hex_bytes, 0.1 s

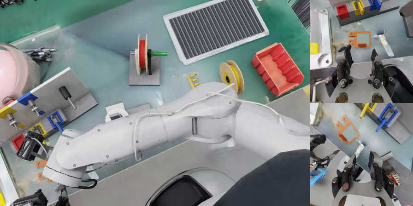R -242 774 51, -30 95 9, 33 1 94, 38. L -306 832 -57, -24 57 79, 96 0 29, 54. Camera 891, 0 97 25, 100 0 0

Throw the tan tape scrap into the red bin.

7B07D08A37E67CB856AF18008008008008008008AB
